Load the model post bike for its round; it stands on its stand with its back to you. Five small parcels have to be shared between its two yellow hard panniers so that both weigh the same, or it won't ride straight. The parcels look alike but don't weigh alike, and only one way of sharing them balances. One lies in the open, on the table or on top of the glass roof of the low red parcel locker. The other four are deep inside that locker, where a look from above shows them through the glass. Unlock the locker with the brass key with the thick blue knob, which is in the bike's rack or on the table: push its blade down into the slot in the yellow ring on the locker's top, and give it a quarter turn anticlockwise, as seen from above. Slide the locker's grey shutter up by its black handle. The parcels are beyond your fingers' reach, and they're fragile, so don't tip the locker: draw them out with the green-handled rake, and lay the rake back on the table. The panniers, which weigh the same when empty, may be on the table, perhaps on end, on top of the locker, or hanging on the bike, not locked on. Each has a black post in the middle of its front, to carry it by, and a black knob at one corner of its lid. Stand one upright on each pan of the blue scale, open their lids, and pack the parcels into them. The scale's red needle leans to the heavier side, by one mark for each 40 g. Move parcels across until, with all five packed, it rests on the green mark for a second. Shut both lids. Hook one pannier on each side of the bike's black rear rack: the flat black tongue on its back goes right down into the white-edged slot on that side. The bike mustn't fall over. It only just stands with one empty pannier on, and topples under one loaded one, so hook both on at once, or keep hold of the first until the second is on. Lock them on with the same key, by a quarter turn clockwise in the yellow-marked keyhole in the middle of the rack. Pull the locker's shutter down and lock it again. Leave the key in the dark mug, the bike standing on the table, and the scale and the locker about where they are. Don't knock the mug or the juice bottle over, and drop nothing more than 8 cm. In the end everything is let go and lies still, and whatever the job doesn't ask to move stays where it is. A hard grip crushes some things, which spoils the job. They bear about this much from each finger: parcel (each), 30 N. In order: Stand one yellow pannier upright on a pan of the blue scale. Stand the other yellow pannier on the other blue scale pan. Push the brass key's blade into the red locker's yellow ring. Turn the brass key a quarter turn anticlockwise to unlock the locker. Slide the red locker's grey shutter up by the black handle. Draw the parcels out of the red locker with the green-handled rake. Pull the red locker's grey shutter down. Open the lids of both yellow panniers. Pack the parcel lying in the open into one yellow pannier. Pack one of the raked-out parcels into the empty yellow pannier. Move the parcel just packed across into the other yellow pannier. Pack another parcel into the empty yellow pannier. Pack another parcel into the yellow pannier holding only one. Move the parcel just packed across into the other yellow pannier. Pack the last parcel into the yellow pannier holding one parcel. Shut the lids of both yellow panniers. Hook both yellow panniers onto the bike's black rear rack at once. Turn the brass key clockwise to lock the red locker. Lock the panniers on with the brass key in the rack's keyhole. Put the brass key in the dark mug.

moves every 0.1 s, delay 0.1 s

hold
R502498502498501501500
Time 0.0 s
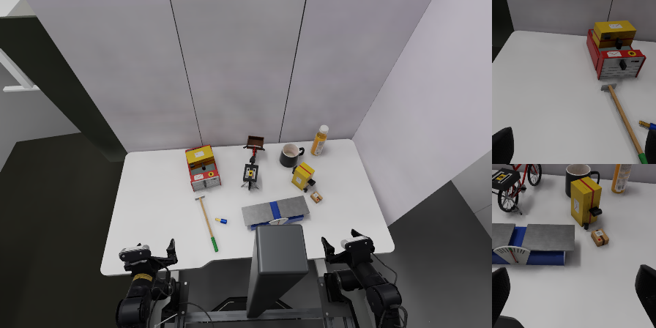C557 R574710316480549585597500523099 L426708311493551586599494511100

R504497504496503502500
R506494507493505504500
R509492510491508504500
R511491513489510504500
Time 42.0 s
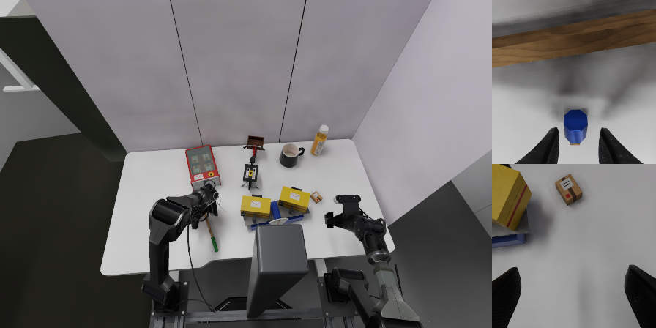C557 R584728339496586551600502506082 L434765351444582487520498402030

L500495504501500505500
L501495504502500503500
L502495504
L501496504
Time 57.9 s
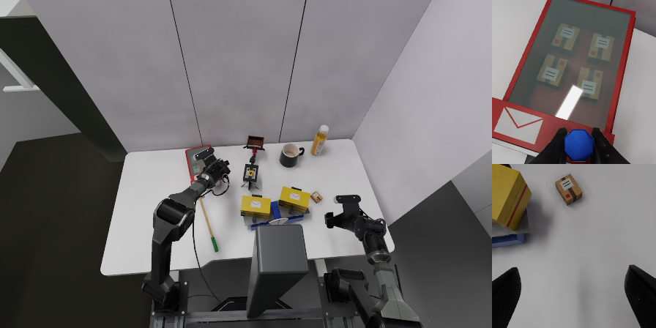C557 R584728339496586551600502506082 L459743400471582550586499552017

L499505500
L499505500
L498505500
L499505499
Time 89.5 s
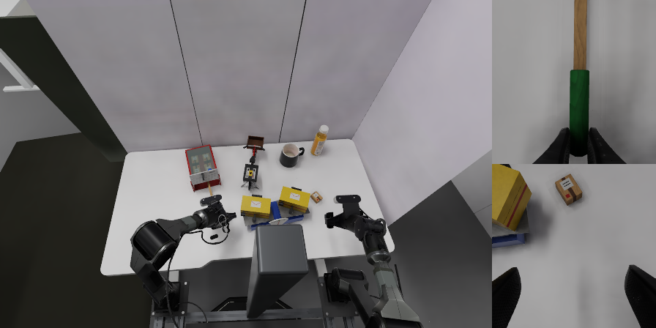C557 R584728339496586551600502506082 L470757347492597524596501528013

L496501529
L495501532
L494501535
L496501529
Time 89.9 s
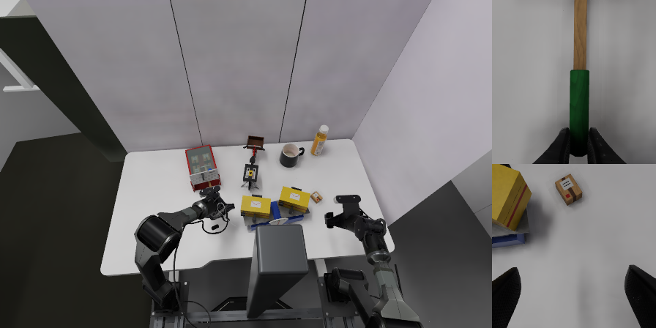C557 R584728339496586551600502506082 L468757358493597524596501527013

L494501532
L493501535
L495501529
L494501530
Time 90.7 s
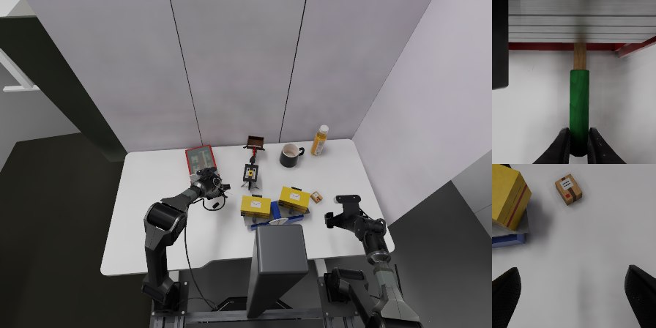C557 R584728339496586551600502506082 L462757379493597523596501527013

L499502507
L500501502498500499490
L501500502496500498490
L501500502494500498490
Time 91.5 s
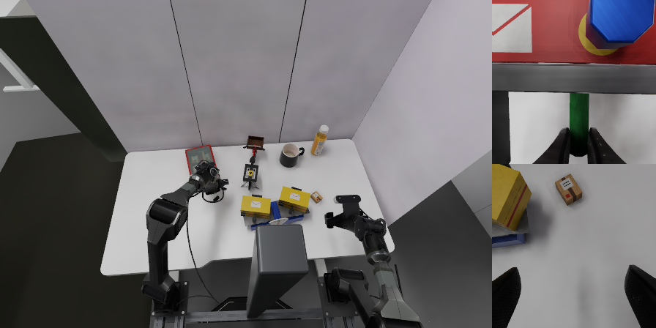C557 R584728339496586551600502506082 L462757381494599516596501527013

L505502484
L506503475
L510500471
L512501464
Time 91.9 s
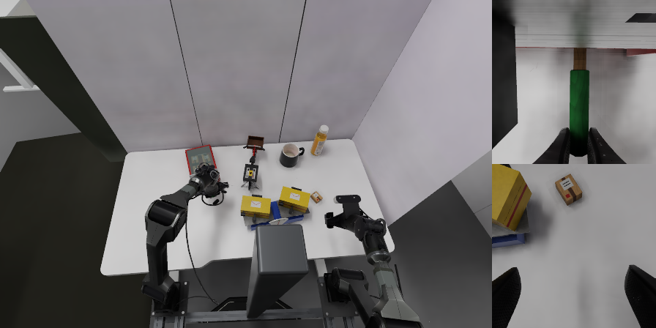C557 R584728339496586551600502506082 L462757375494599514596502528013

L513500461
L514501457500501499490
L514500456
L510500470
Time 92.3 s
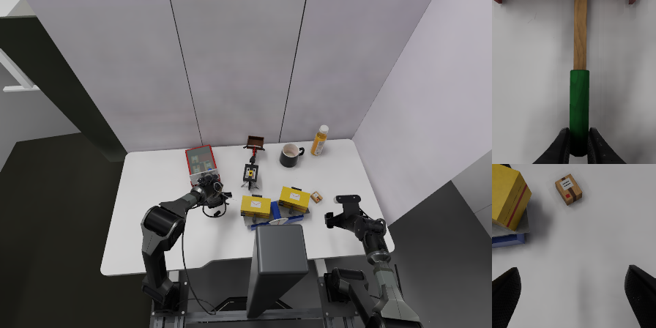C557 R584728339496586551600502506082 L466757362494599514596502527013

L510501469
L511501465
L509501471
L510500469
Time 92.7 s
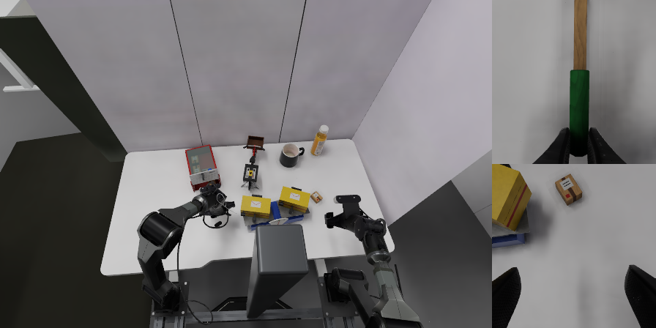C557 R584728339496586551600502506082 L469757352494599514596502527013

L510500465
L512501459
L513501459
L513501461500500499490
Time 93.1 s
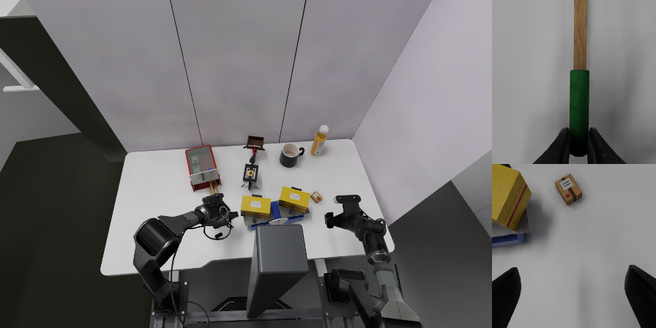C557 R584728339496586551600502506082 L473757341494599514596502527013

L513500463
L513499466
L513498467499500499490
L512498470
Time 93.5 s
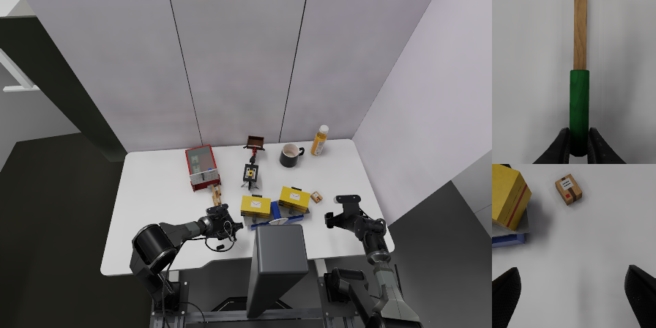C557 R584728339496586551600502506082 L478757331495599514596501527013

L510498471
L505499479
L501500487
L498500493
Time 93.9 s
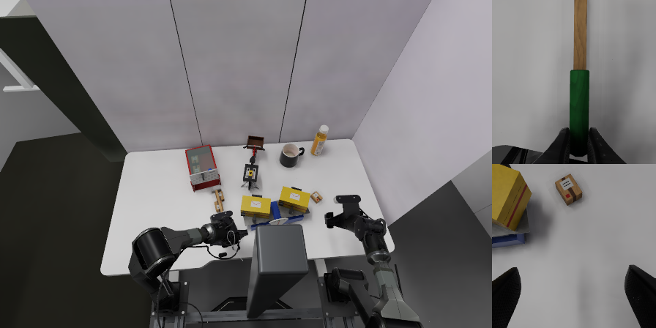C557 R584728339496586551600502506082 L482756325496599514596501527013

L497501494
L496499499
L496496505
L492496508503500501490
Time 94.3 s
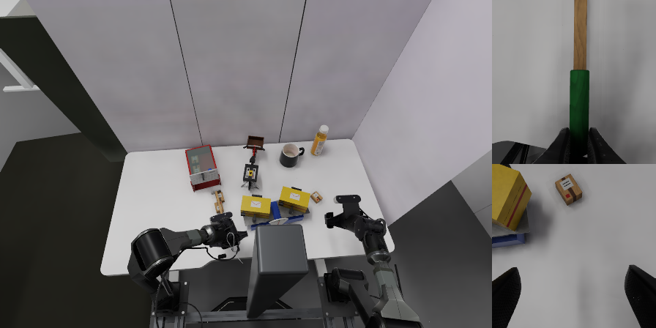C557 R584728339496586551600502506082 L481756324495599514596501527013

L488496508507500501490
L483499508507500501490
L481503508506500501490
L484504508505500500490
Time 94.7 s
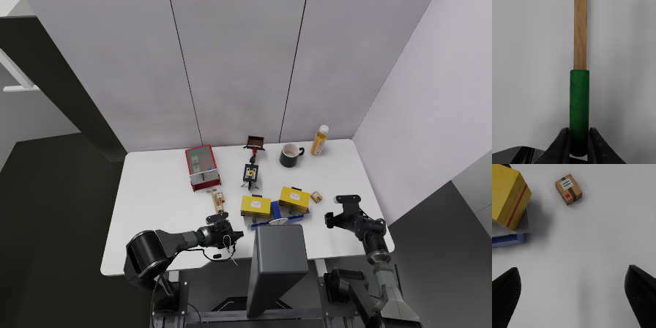C557 R584728339496586551600502506082 L475756325491598518596504527013

L488504508504500499490
L493502507503500498490
L495501507503500498490
L495501506503500498490
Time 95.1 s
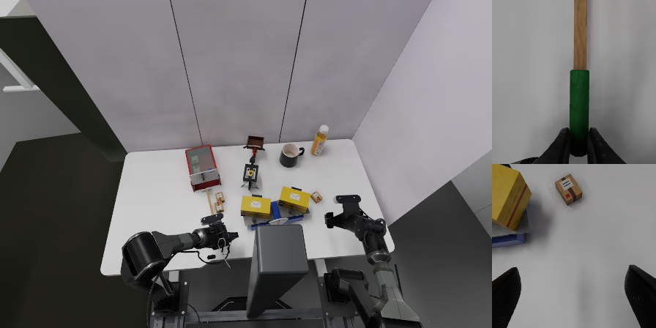C557 R584728339496586551600502506082 L471757325491598520596503528013

L494502506503501499490
L493502506503501499490
L494502507503501499490
L496501506
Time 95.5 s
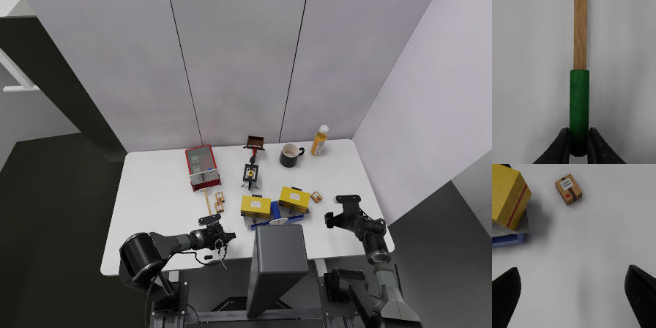C557 R584728339496586551600502506082 L468758325490597522596503527013

L499500506
L501499505
L502499505
L502499505
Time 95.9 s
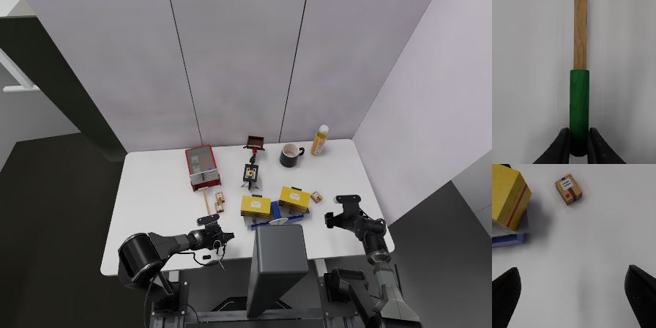C557 R584728339496586551600502506082 L467758326490597522596503527013

L502500505
L502500504
L501500502
hold
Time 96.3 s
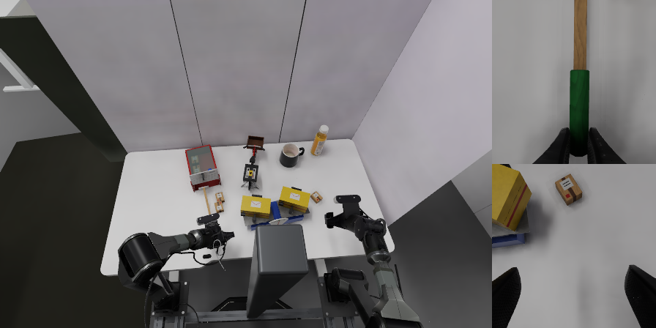C557 R584728339496586551600502506082 L468758327492597523596502527013

hold
hold
L498500509
L496500517
L494499526
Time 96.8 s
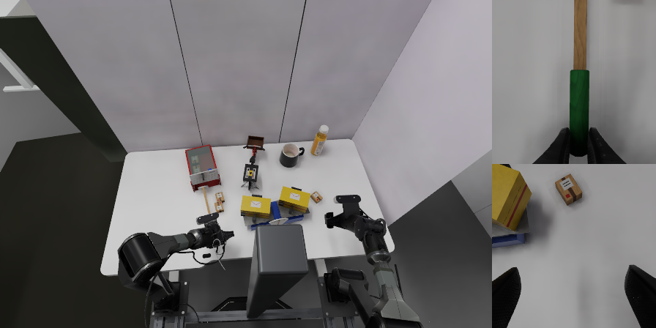C557 R584728339496586551600502506082 L466758329491597523596502528013

L496499531
L495500537
L493500541
L496501530
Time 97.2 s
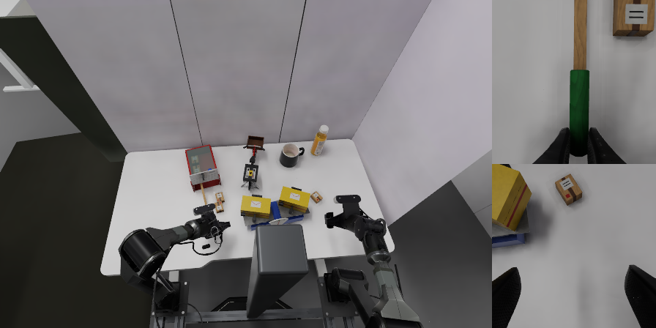C557 R584728339496586551600502506082 L463757340491597524596502528013

L496501530
L495501534
L496501530
L495500533
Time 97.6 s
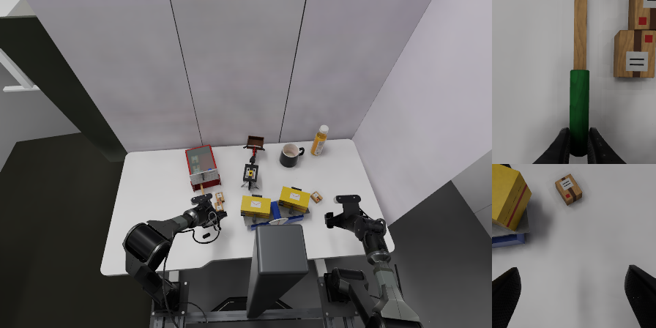C557 R584728339496586551600502506082 L459757350491597523596502528013

L494500537
L496500531
L493501532
L492501535
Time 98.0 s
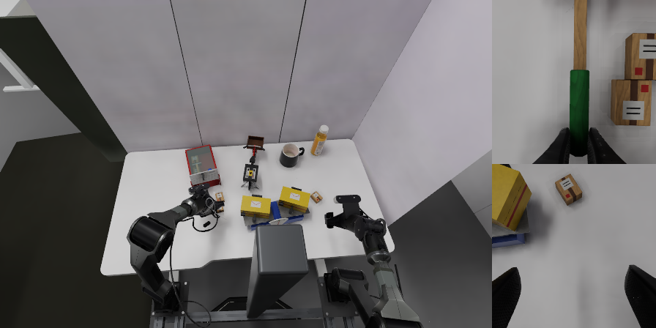C557 R584728339496586551600502506082 L457757360493597524596501527013

L494500530
L493500531
L492501534
L494501533
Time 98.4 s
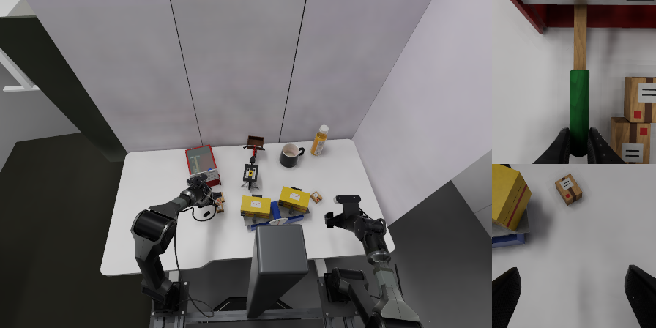C557 R584728339496586551600502506082 L454757371492597524596501527013

L494502528
L497502516
L500502507
L501502503496500499490
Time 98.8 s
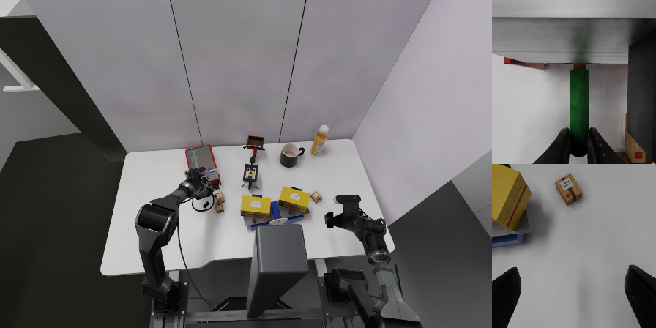C557 R584728339496586551600502506082 L451757377492597524596501527013

L502501502494500498490
L502500502493500498490
L502500501492501498490
L502501501494501498490
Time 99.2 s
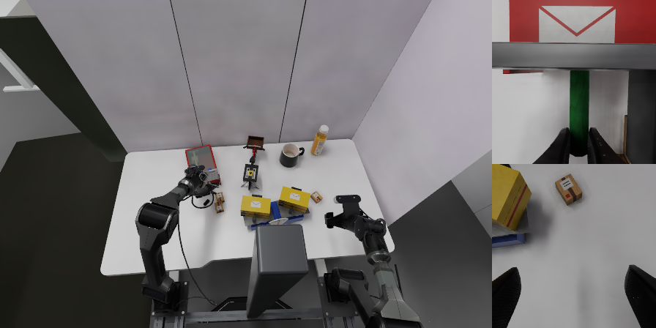C557 R584728339496586551600502506082 L451757378494598519596501527013

L502502501496501499490
L505502492
L507502484
L509503475
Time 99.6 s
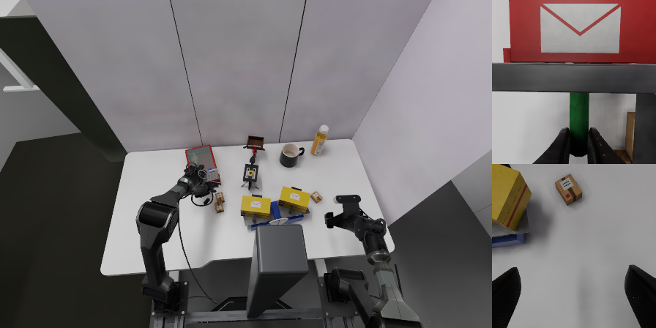C557 R584728339496586551600502506082 L451757376494599515596502527013

L512501470
L514500465
L514500462
L514500458
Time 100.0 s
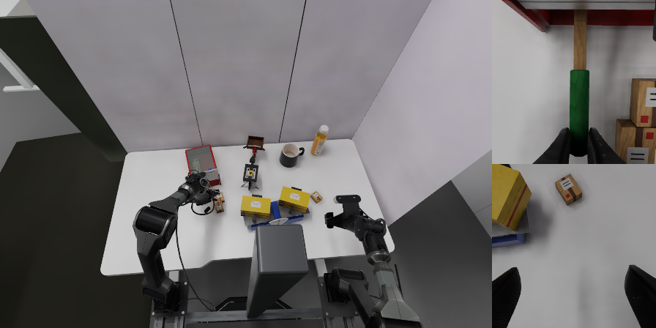C557 R584728339496586551600502506082 L454757366494599515596501527013

L514500457499500499490
L511500471
L511500470
L512500466
